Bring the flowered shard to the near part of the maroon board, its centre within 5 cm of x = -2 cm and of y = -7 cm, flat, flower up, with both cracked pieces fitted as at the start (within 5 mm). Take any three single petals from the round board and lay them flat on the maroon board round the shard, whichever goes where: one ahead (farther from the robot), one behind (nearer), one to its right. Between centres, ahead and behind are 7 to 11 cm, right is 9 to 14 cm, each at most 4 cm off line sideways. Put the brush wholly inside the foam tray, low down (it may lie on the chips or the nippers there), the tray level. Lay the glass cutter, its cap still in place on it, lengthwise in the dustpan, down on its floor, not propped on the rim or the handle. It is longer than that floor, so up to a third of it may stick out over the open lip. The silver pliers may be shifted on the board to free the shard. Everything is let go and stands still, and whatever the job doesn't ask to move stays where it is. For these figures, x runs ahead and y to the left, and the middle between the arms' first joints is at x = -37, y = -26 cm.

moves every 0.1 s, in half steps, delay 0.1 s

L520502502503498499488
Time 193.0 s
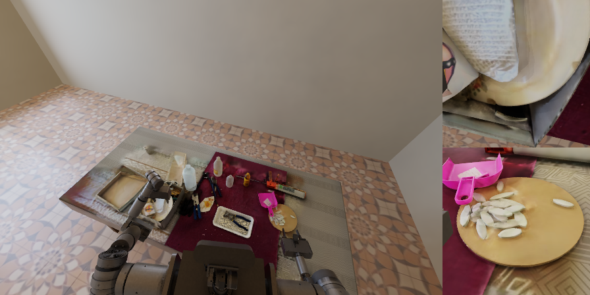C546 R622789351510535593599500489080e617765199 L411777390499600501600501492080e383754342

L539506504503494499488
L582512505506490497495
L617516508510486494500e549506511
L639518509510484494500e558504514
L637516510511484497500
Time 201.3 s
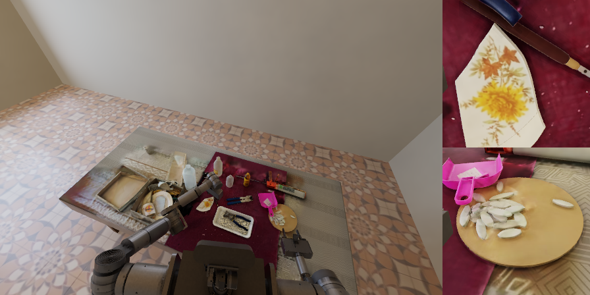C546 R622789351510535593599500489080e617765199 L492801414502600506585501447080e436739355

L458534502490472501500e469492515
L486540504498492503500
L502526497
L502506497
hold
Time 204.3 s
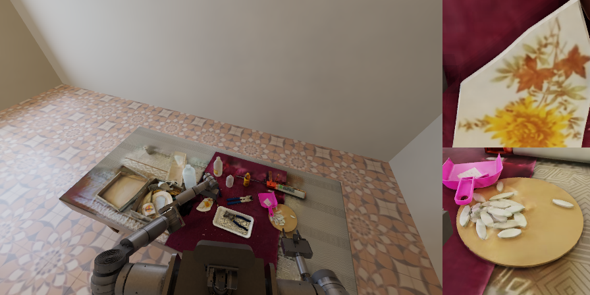C546 R622789351510535593599500489080e617765199 L488815416501600502593500463080e433738356

L500502500500500500482e495494504
L500502500500498500482e495494504
L498500499500500500492
hold
hold
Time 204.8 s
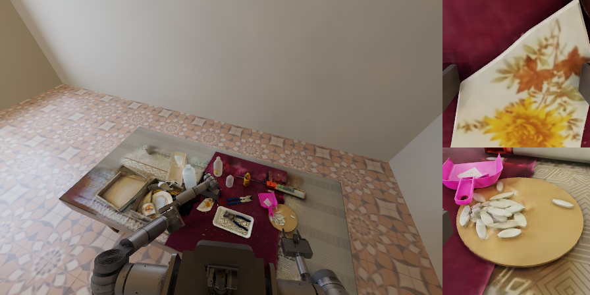C546 R622789351510535593599500489080e617765199 L489815415502600502593499462065e433738356

hold
hold
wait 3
L500492500500500500515
L500484500500500500515
L507488495500500500505
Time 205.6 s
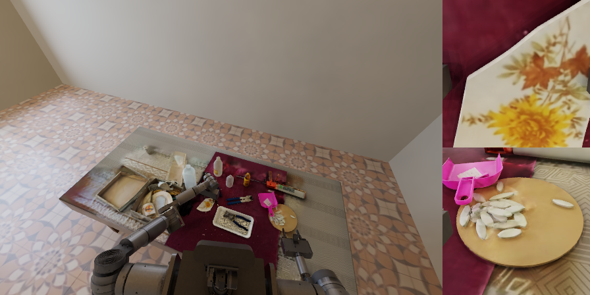C546 R622789351510535593599500489080e617765199 L489814415501600502593499462077e433738357

L510496490
L507506492
L504514497
L501510498
hold
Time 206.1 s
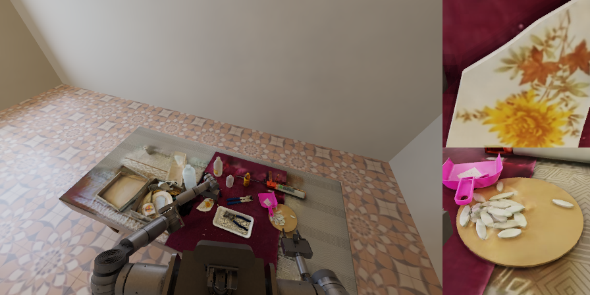C546 R622789351510535593599500489080e617765199 L489815414501600502593500463080e433738356

hold
hold
L503490499
L503478499
L503472502506506497500
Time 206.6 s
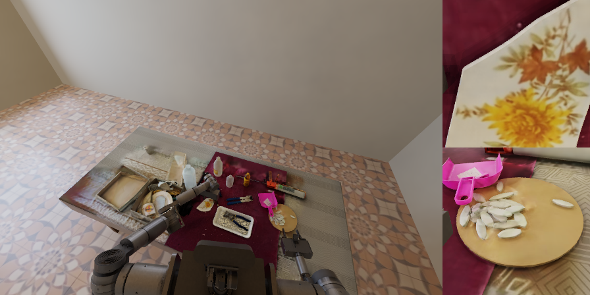C546 R622789351510535593599500489080e617765199 L490814414501600502593500462080e433738356

L504470505513510493500
L501488503509506496500
L501504498505504498500
L504510497
L505514496
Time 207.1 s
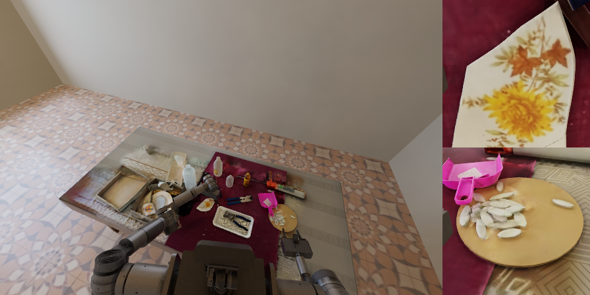C546 R622789351510535593599500489080e617765199 L491810414504600509590500457080e429741356

L505512496
L505512496
L504508497
hold
hold
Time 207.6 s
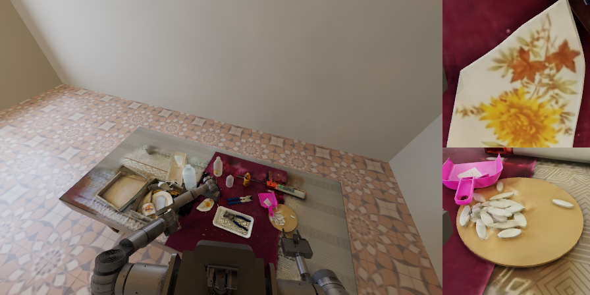C546 R622789351510535593599500489080e617765199 L491813414504600509590500457080e429742355

hold
L503502499
L503508502
L502510501
L500510500
L500506500
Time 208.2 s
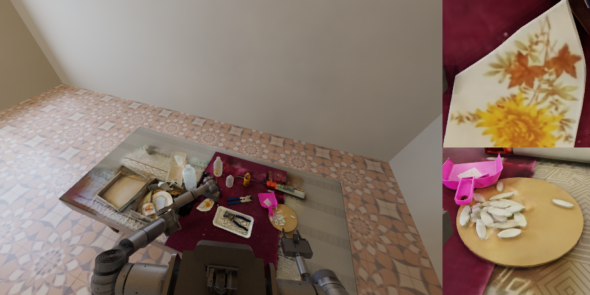C546 R622789351510535593599500489080e617765199 L491814415504600509590500457080e429742355

hold
hold
hold
hold
hold
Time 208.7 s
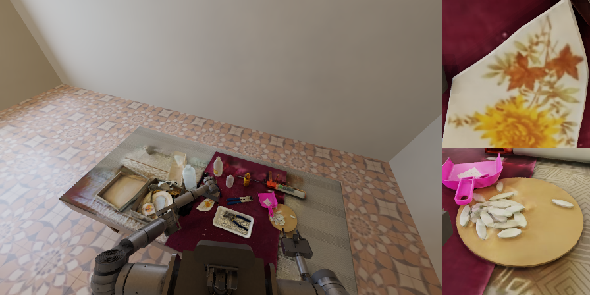C546 R622789351510535593599500489080e617765199 L491815414504600509590500457080e429742355

hold
L503504499
L500508500
L500506500
hold
L500500500500500500482
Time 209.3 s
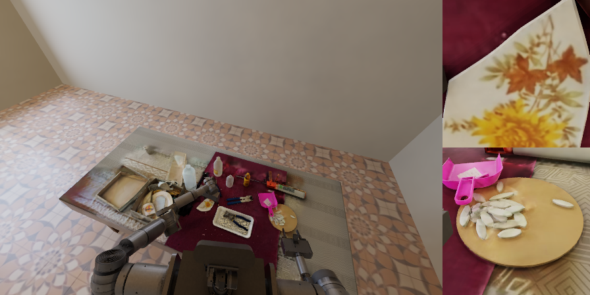C546 R622789351510535593599500489080e617765199 L491816414504600509590500457080e430743355

L500500500500500500482
L500500500500500500487
L501500498500500500487
L500500500500500500487
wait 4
L495492488
L491482479
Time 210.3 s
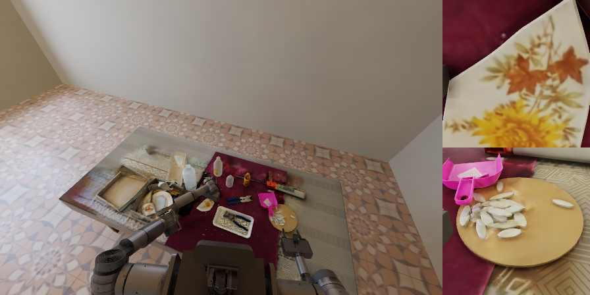C546 R622789351510535593599500489080e617765199 L492816414504600509590500457076e429743354

L487472463
L476466452
L475474433500504500490
L476480420500506500490
L476494408500510500490e469562453
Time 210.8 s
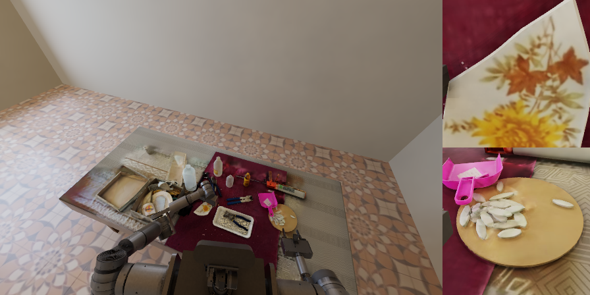C546 R622789351510535593599500489080e617765199 L488808401504600509590500456076e421750351

L478504400500514500490e476568441
L484510390497514498490
L480508392498514499490
L480510404500512500490
L483514412500512500490e496556429
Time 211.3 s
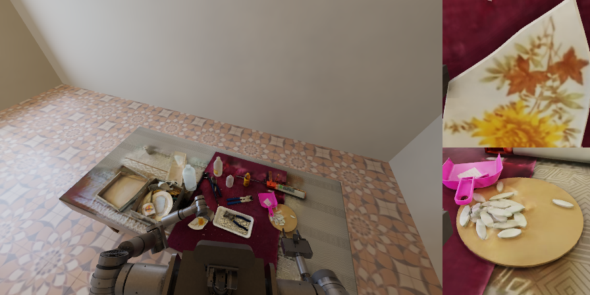C546 R622789351510535593599500489080e617765199 L482808375505600508584500446076e414764339

L489528439498508499490e508554429
L502542455
L498534476
L496524486e512522463
L498512495e517516470
